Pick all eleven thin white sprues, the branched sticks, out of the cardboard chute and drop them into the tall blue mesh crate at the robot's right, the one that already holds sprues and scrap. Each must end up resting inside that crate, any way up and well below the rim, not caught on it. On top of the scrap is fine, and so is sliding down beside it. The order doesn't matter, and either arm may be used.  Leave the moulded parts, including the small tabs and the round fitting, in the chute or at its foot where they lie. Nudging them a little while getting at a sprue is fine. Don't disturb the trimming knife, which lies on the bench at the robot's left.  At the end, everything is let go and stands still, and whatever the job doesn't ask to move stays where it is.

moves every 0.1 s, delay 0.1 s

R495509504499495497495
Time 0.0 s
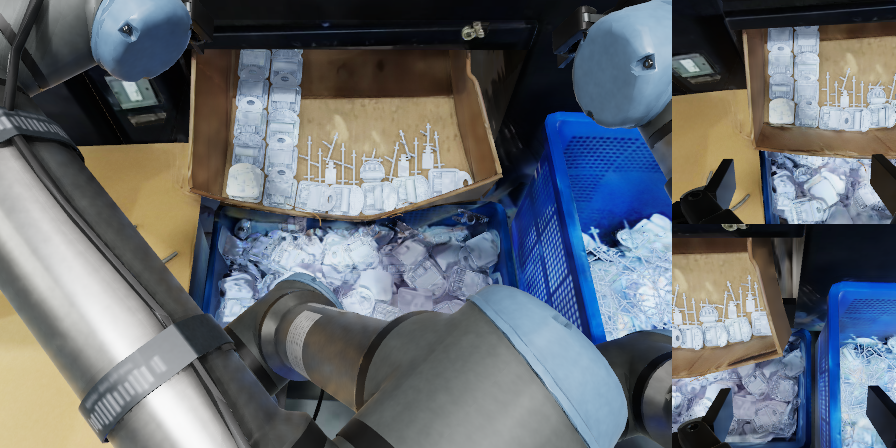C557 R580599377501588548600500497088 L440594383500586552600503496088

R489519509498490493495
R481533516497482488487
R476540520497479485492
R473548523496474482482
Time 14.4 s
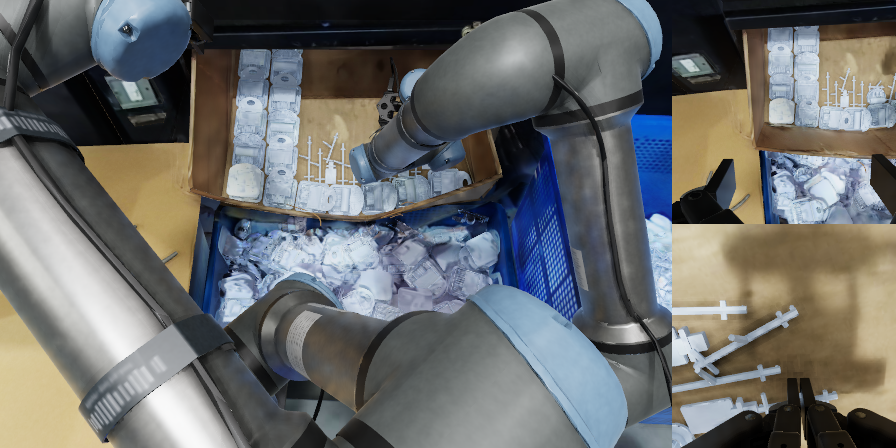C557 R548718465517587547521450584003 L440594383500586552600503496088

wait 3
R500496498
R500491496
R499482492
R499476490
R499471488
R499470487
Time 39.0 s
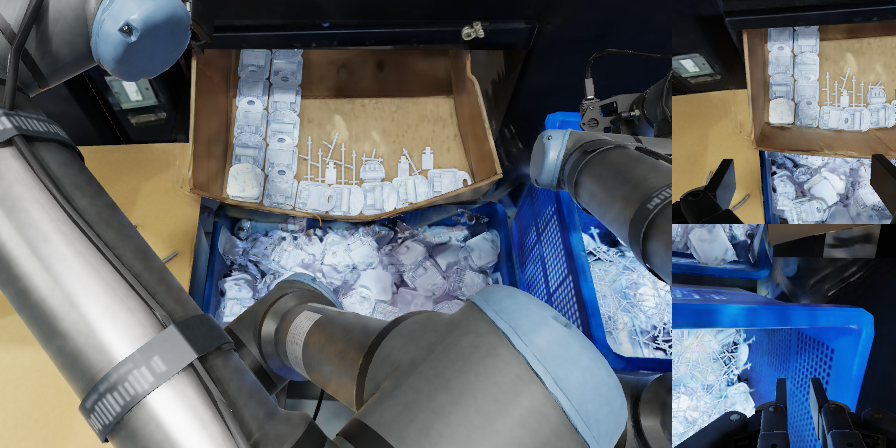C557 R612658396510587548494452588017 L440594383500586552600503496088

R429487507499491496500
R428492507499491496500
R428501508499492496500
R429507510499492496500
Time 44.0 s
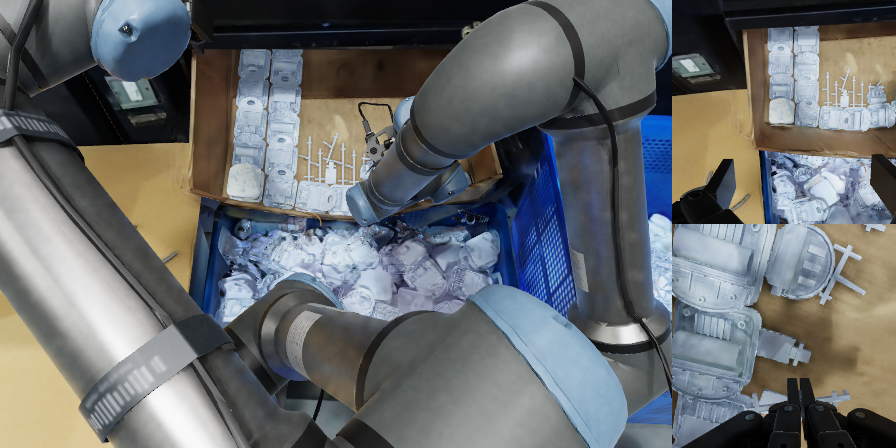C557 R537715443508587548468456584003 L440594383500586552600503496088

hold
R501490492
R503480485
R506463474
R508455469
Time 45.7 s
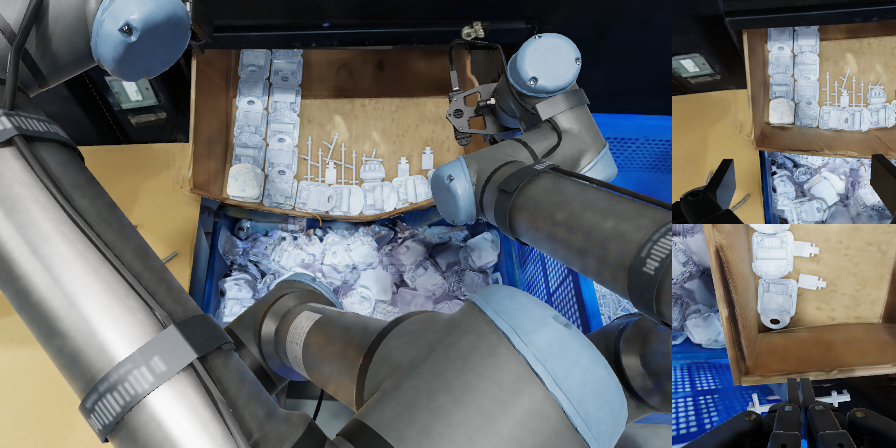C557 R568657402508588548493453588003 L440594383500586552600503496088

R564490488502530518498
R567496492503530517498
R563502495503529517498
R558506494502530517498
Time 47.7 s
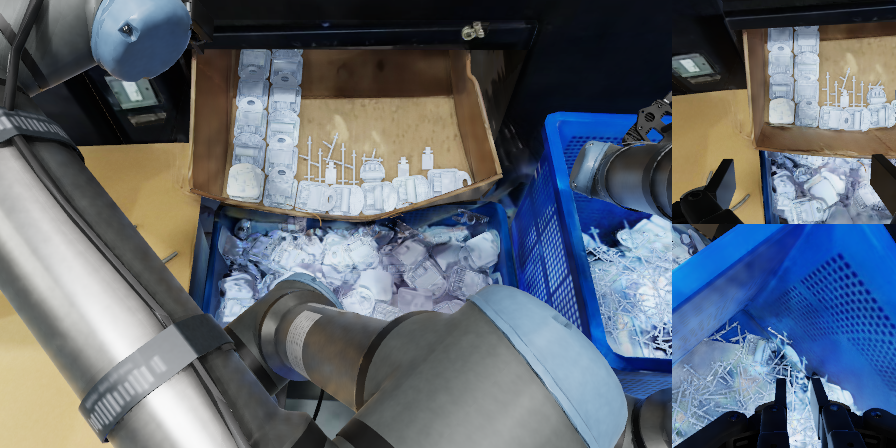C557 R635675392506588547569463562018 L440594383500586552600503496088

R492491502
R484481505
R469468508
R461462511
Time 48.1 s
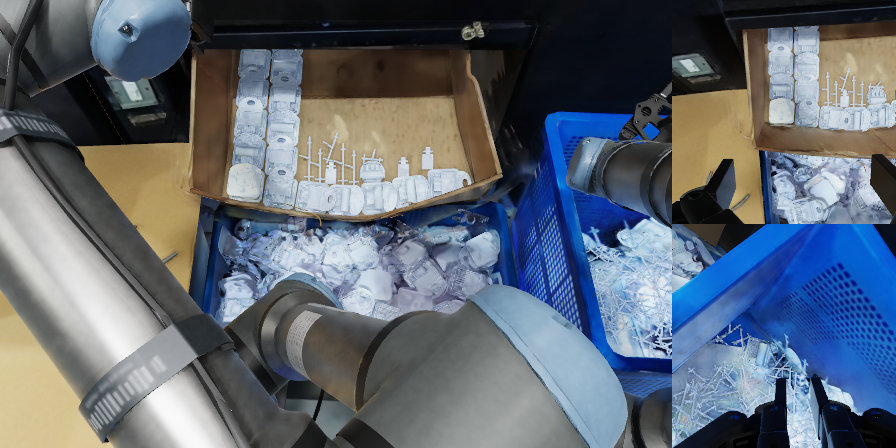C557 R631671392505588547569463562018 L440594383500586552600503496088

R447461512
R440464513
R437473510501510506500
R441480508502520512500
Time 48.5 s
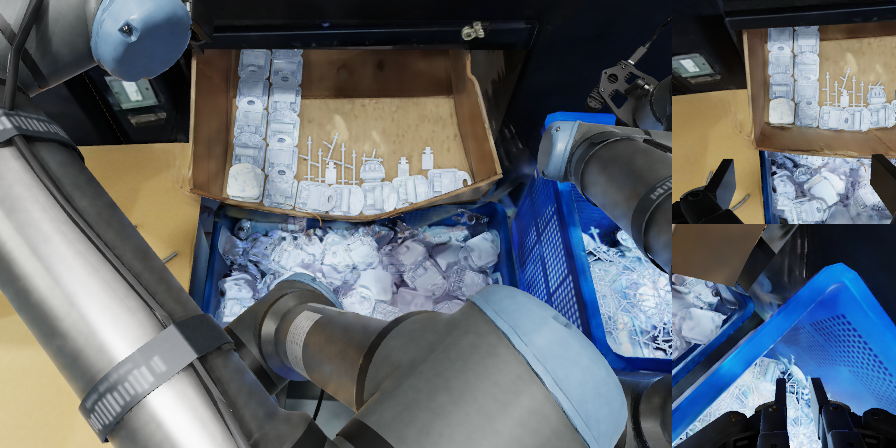C557 R612658396505588547570463561018 L440594383500586552600503496088

R442488506502529517500
R440491507502530517500
R433497507502531517500
R428501508503531517500
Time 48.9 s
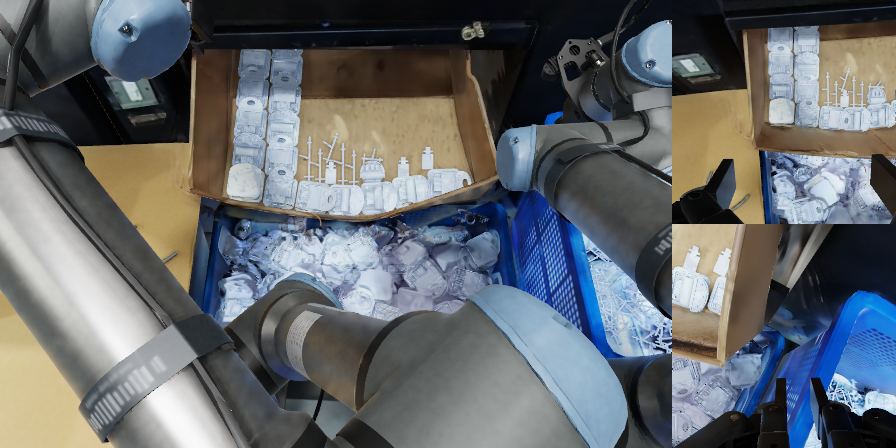C557 R590654398504588547592479532018 L440594383500586552600503496088

R428511513503531518500
R432519518503531518500
R438529525502528517500
R441534528502526515500
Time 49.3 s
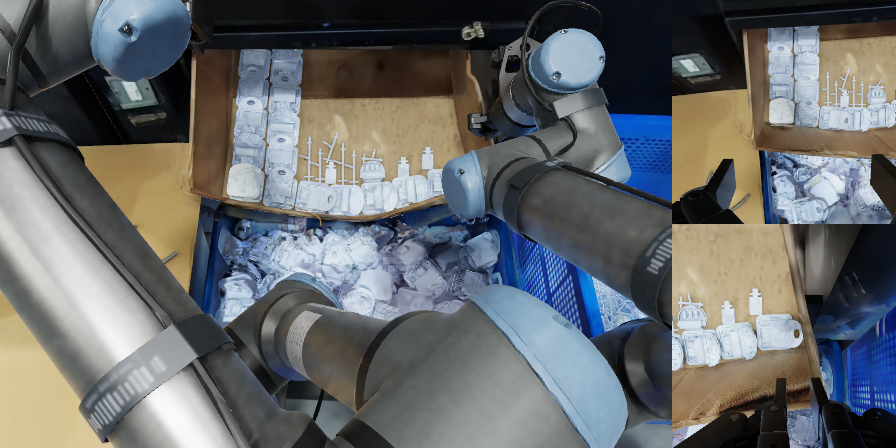C557 R564658403503587548600501493018 L440594383500586552600503496088

R447541533501515509500
R449543535500506503500
R454546538
R456547539
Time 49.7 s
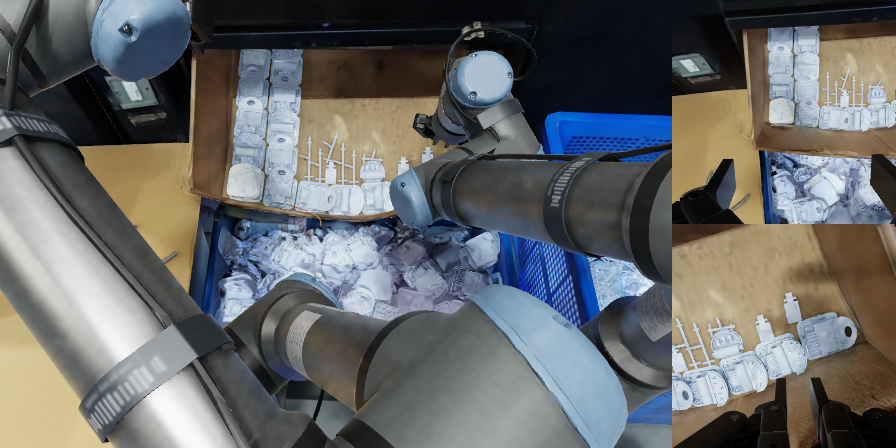C557 R544673414502587548596511476018 L440594383500586552600503496088

R461550540
R462551541
R465552542
R466553542
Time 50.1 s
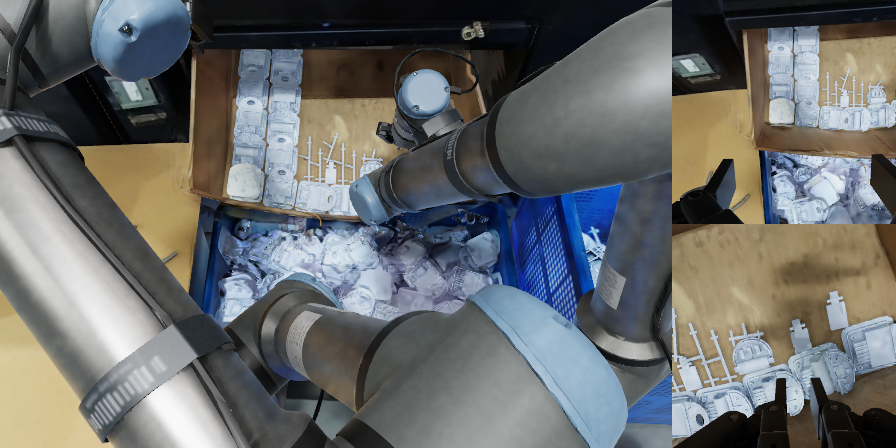C557 R530691429502588548596511476018 L440594383500586552600503496088

R472548537
R476542532
R482530524
R486524519
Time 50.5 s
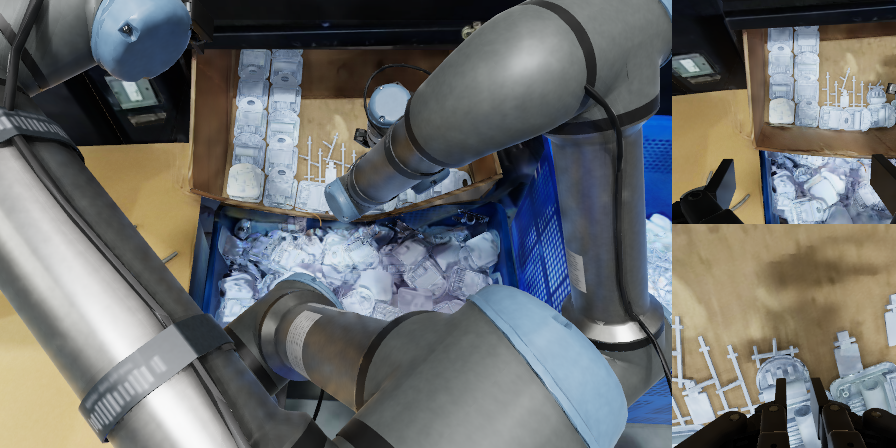C557 R519708441502588548596511476018 L440594383500586552600503496088

R491514512
R494510508
R497503504
R498501502
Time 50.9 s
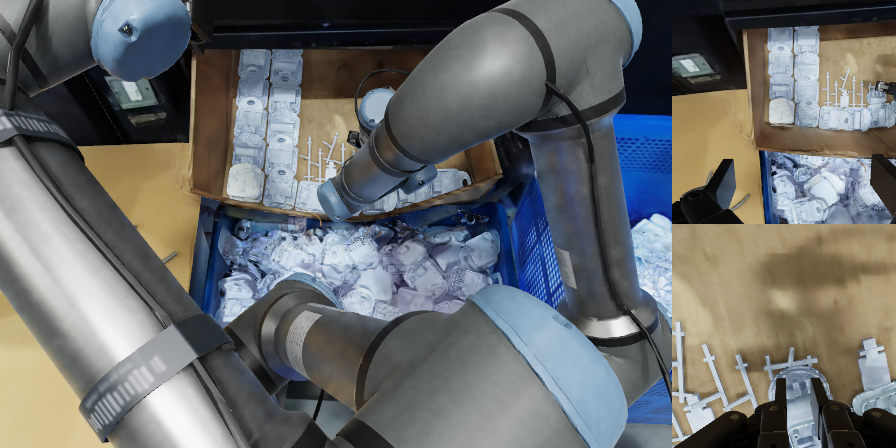C557 R516714446502588548596511476018 L440594383500586552600503496088

hold
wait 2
R500505506501501500500
R501510511
R502519518500502501500
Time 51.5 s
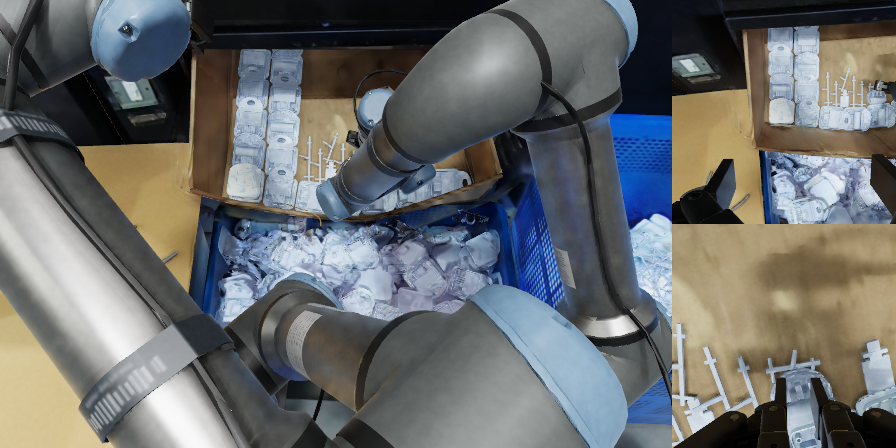C557 R516715447503587549596511475018 L440594383500586552600503496088

R504523521
R503523517
R502518512
R501511506
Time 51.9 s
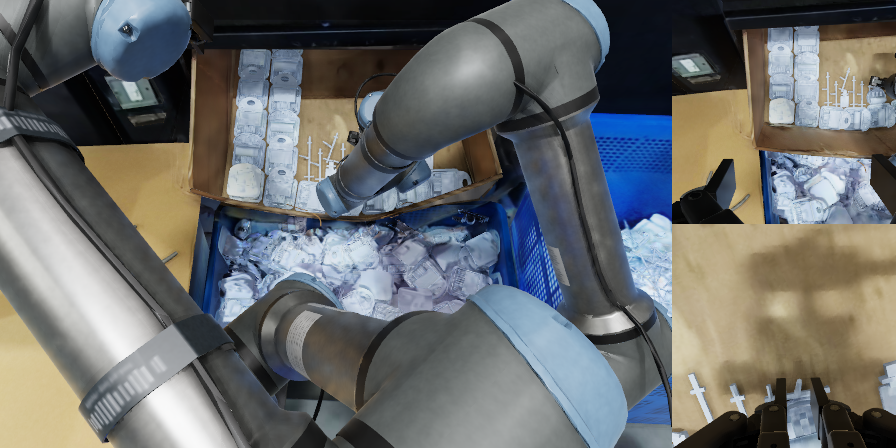C557 R517722453503588548596512474018 L440594383500586552600503496088

R501506504
R501503501500500500483
R500502501500500500483
R500501501500500500484
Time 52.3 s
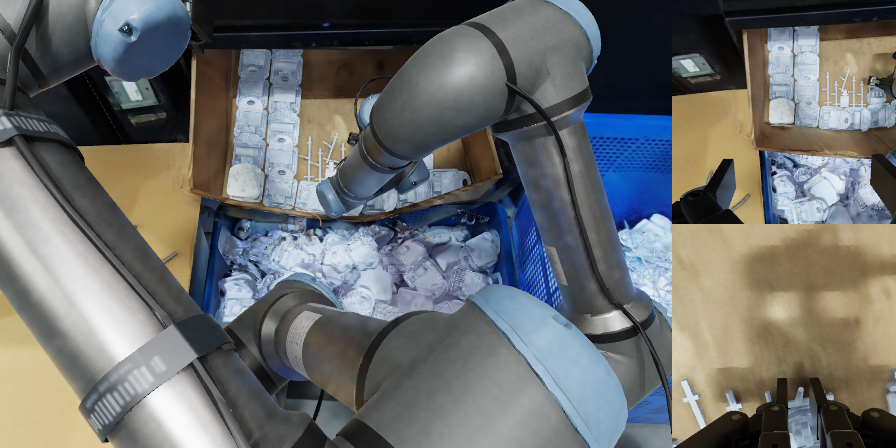C557 R517724455503588548596511474010 L440594383500586552600503496088

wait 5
R501496498
R501491496
R500482492
R499475490
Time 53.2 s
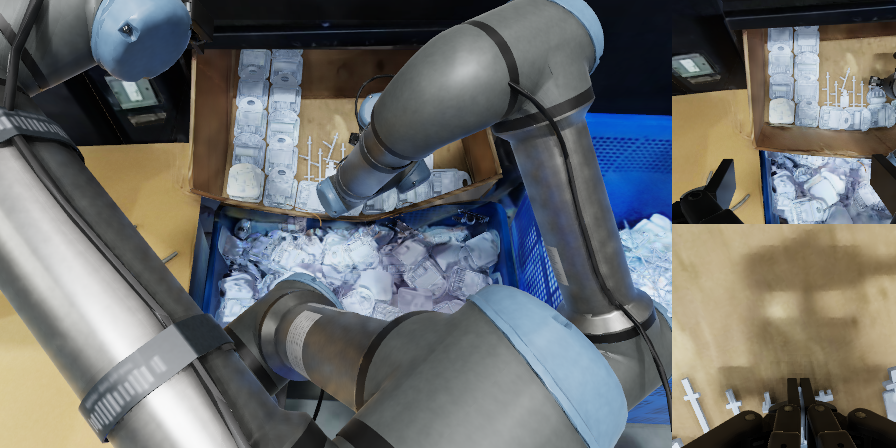C557 R517723454503588548596511474003 L440594383500586552600503496088

R498471487
R498469487
R498480491
R498490496
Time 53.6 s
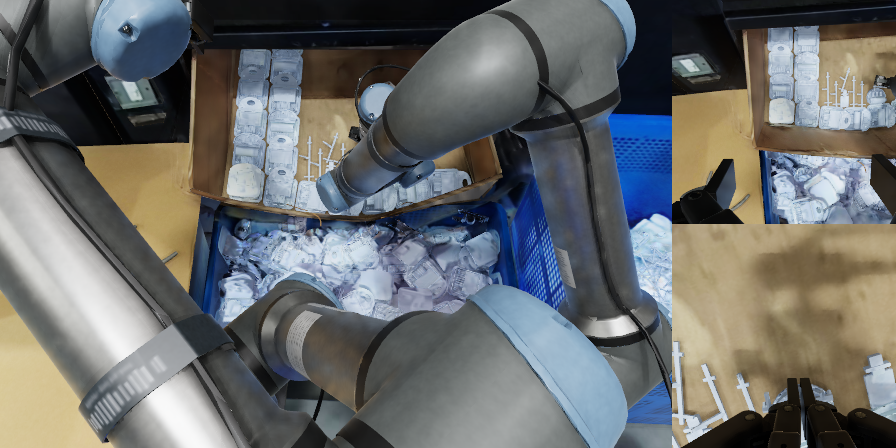C557 R517713450503588548596511474003 L440594383500586552600503496088

hold
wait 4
R505491493
R509482485
R517469474
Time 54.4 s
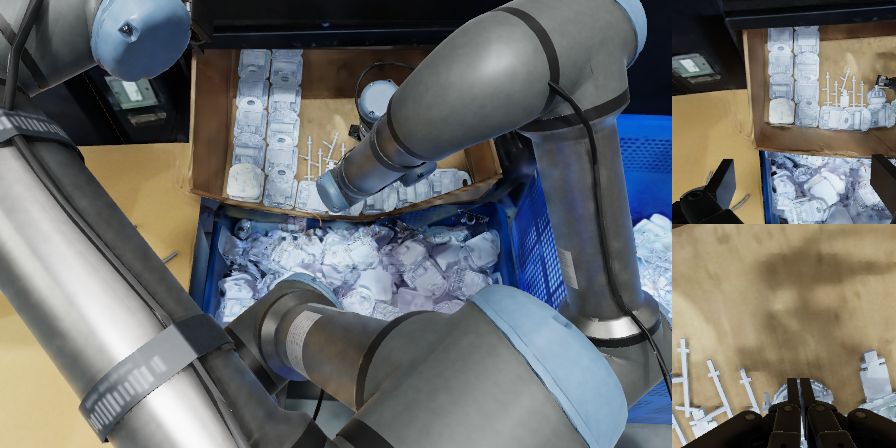C557 R517710448503588548596511474003 L440594383500586552600503496088

R521462467
R527455461
R530452459
R533450458
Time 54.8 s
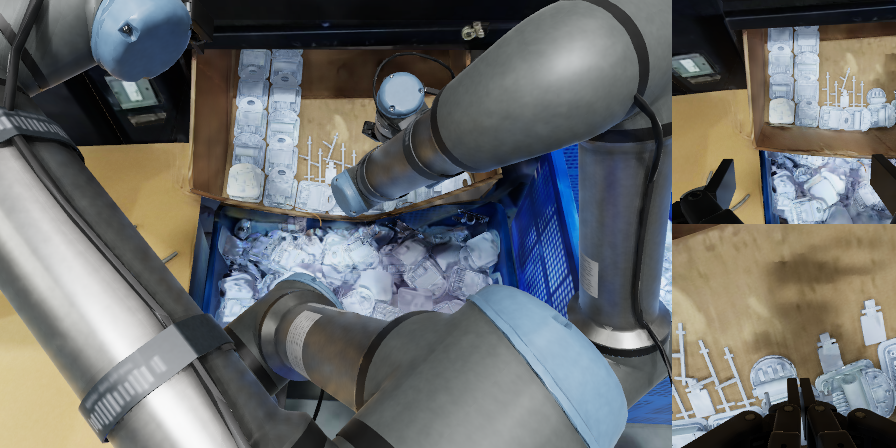C557 R526696436503587548596511474003 L440594383500586552600503496088

R534451457
R537453458
R539454459
R542455461
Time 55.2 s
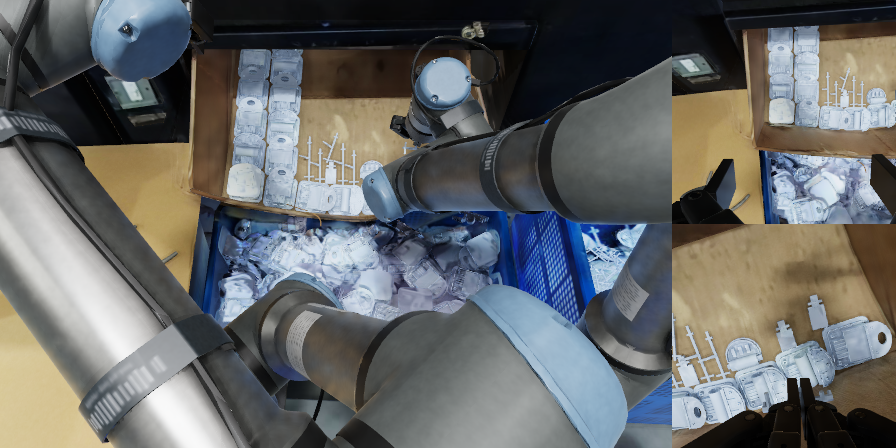C557 R539678420503587548596511474003 L440594383500586552600503496088

R544457462
R549460464500494497498
R553463466500487493498
R559469471499480489498
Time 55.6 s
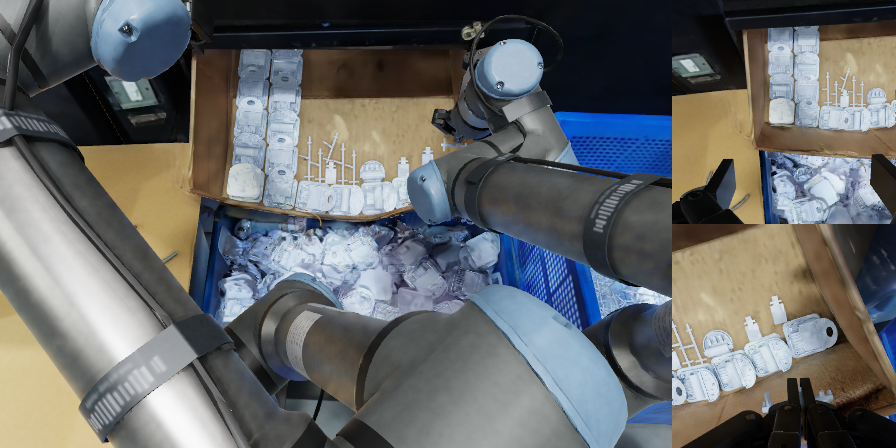C557 R556662407503587549597509478003 L440594383500586552600503496088

R563474474499477487498
R568484482499476486498
R570489487499476487498
R572499492498474486498
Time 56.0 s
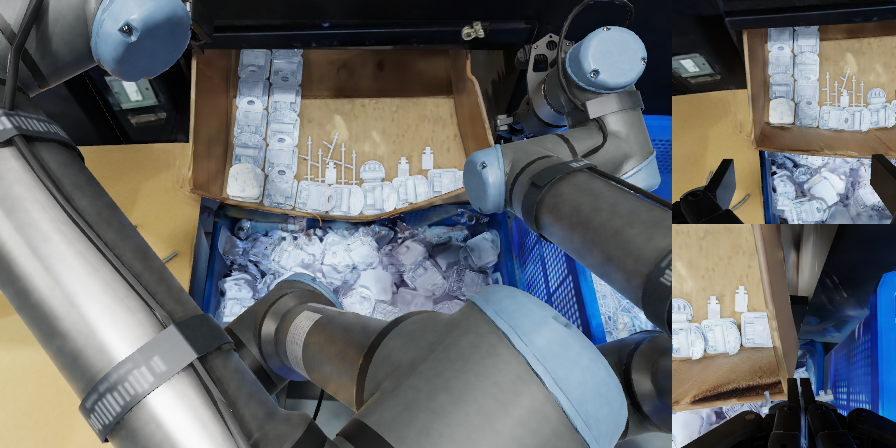C557 R579654399503587549600493507003 L440594383500586552600503496088

R572504493498472485498
R570512493499475486498
R568516492500479488498
R565526490500488493498
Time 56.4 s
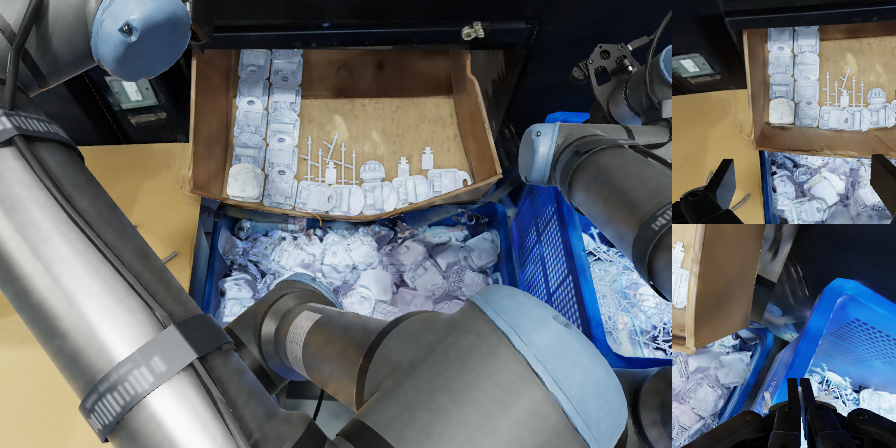C557 R605656397502587549589476538003 L440594383500586552600503496088

R563532489500495497498
R553536489
R544535491
R529529493
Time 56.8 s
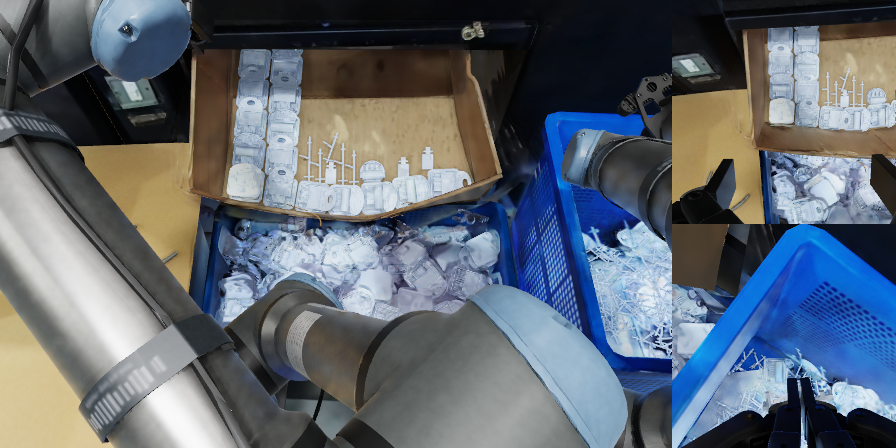C557 R627667393503587549585472544003 L440594383500586552600503496088

R521523494
R511513497500500500515
R507509497499500500515
R502504499499500500514
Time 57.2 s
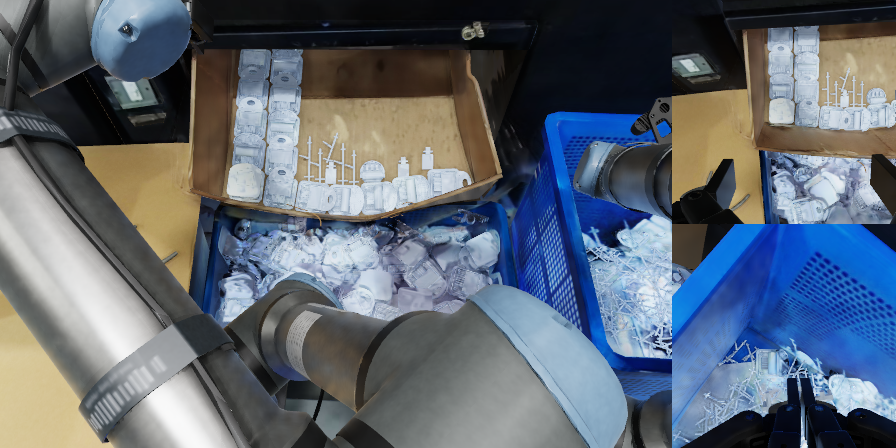C557 R634674392503587549585472544009 L440594383500586552600503496088

R501502499
hold
hold
hold
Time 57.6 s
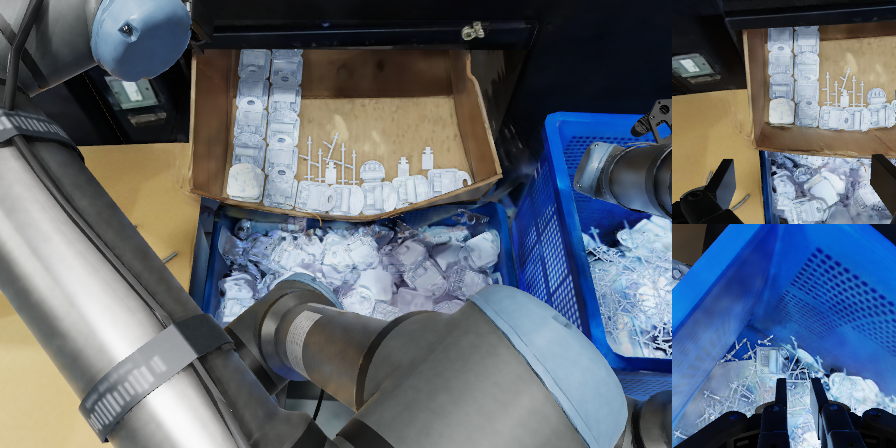C557 R635675392503587548585473545017 L440594383500586552600503496088

hold
R493491502
R485482505
R470468509
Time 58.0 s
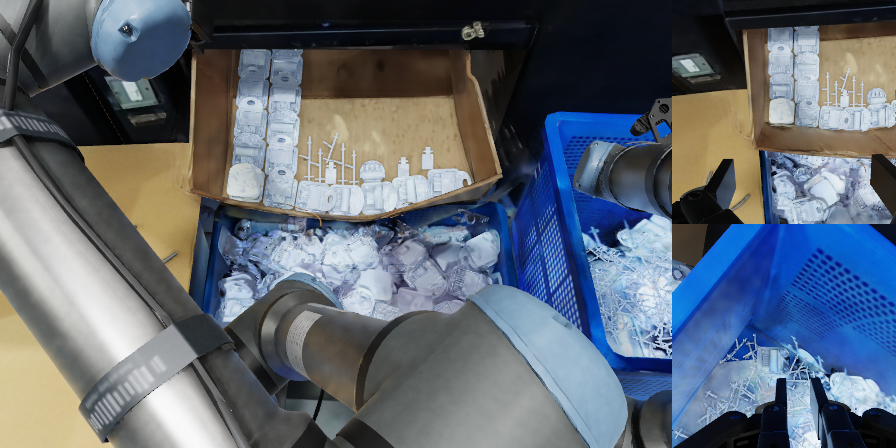C557 R633674392503588548585473545017 L440594383500586552600503496088

R461463510
R446461512
R438464512
R431472511500489495500
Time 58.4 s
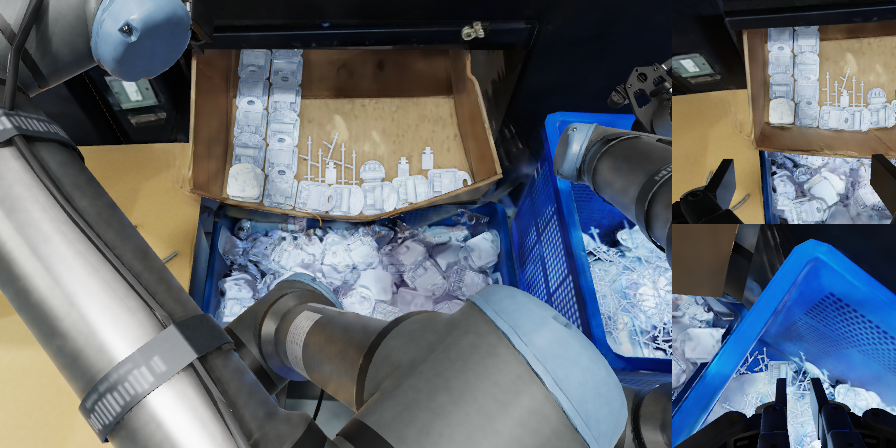C557 R618661395503588548585473545017 L440594383500586552600503496088

R431479508500479489500
R428488507499471484500
R425493506499472484500
R424503508499473485500
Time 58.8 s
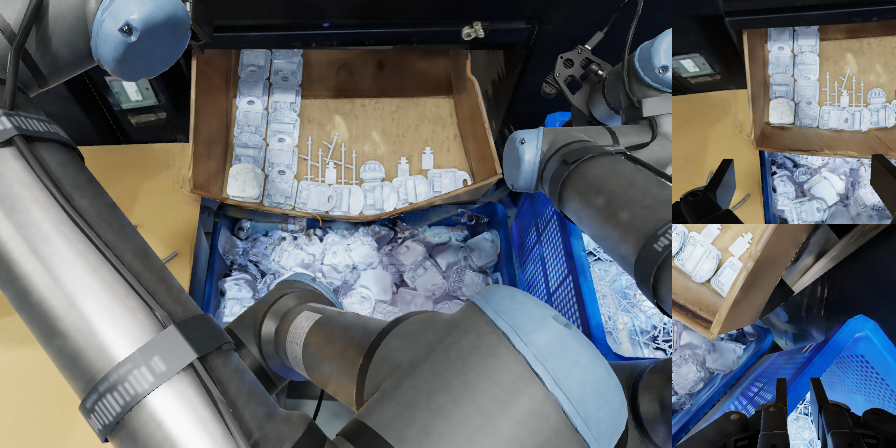C557 R592653398503587549567462564017 L440594383500586552600503496088

R425509510499475486500
R428520516499475486500
R431526520499476487500
R436536524499481490500
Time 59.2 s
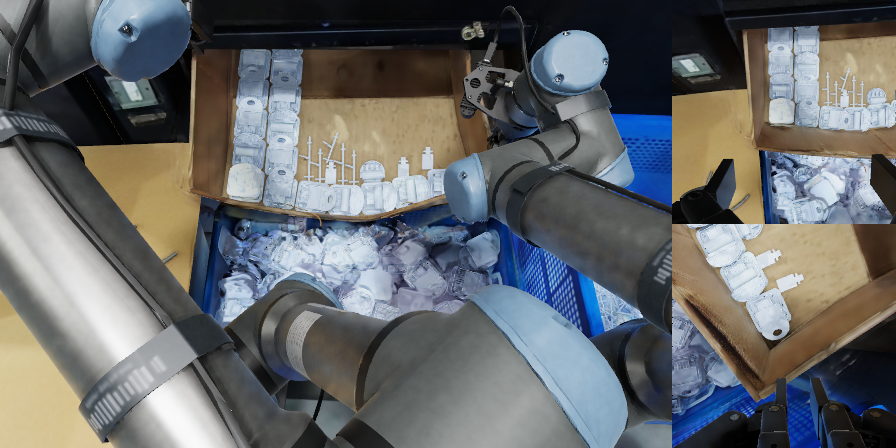C557 R564657402502587549535453581017 L440594383500586552600503496088

R439539526499487493500
R444543529500494496500
R445544531
R449547532
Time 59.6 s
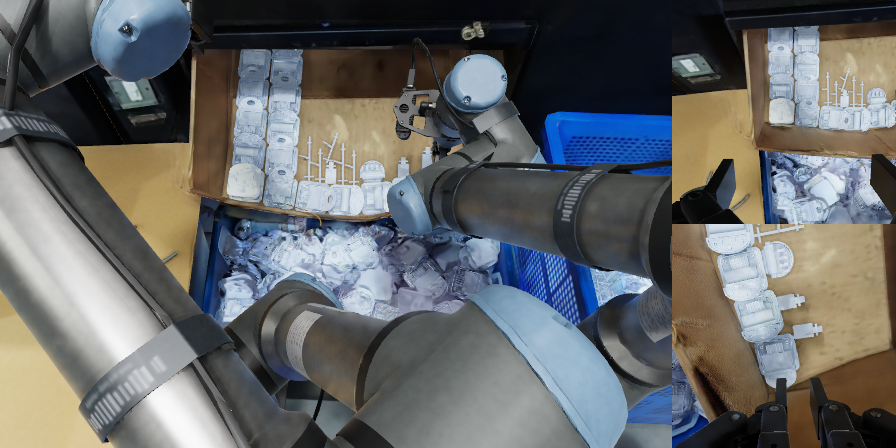C557 R542672411503587549518452586017 L440594383500586552600503496088

R450548533
R453551534
R454552535
R456553535
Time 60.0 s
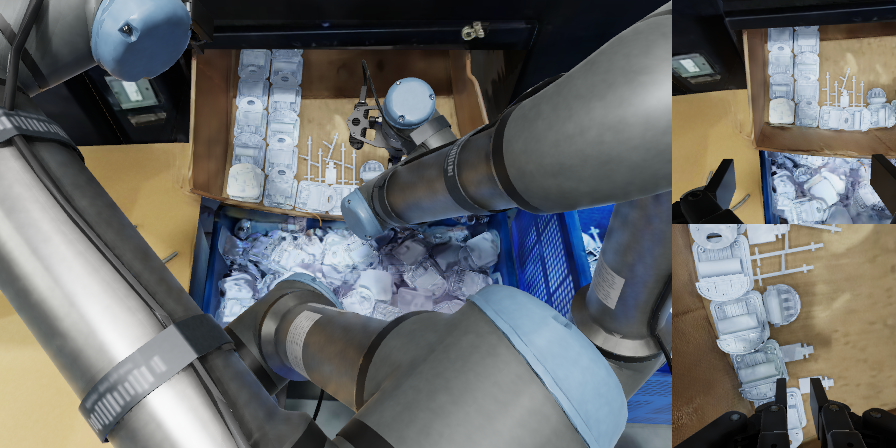C557 R523690423503587549517451586017 L440594383500586552600503496088

R457553535
R463548531
R469541527
R478530519
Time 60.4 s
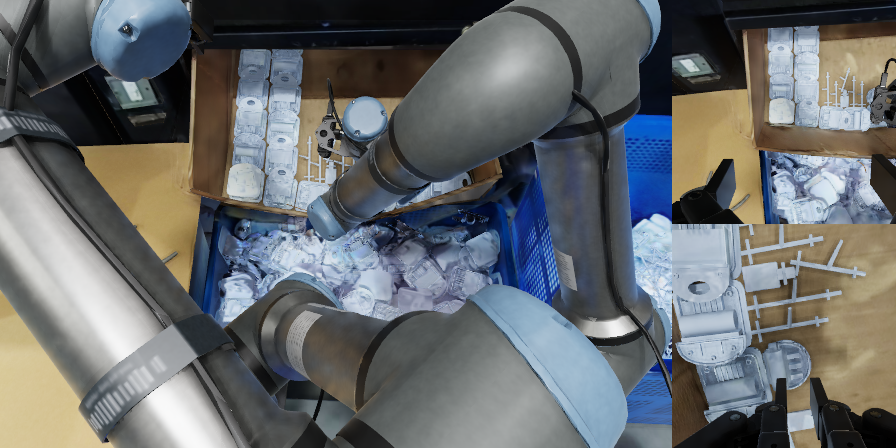C557 R508708435503587549517451586017 L440594383500586552600503496088

R482524515
R490515509
R493510506
R497504502
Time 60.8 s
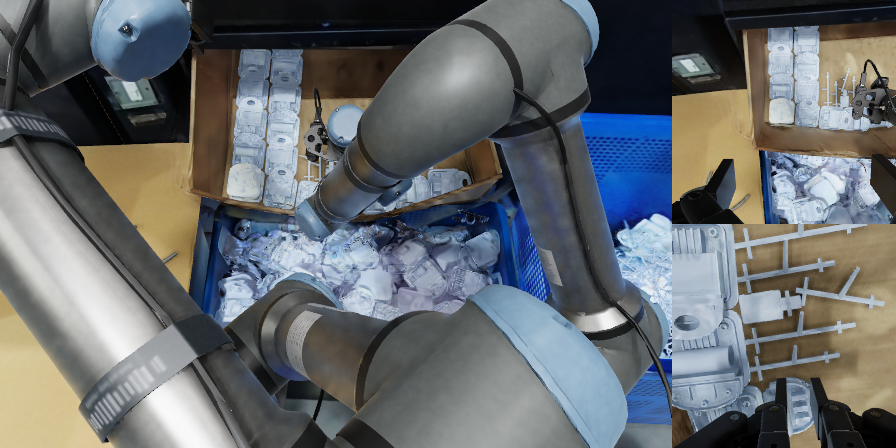C557 R502716440503587549517451586017 L440594383500586552600503496088

R498501501
hold
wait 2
R498506504
R496512508
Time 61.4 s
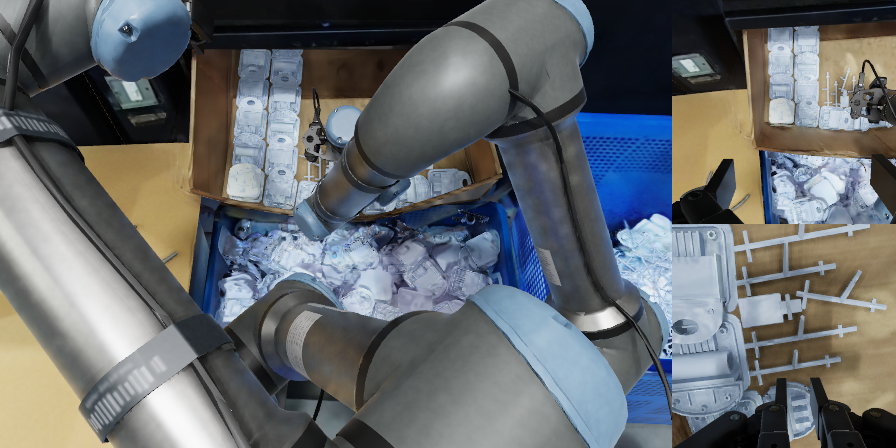C557 R502717441503587549517451586017 L440594383500586552600503496088

R496522513
R497527516
R499525514
R499519511
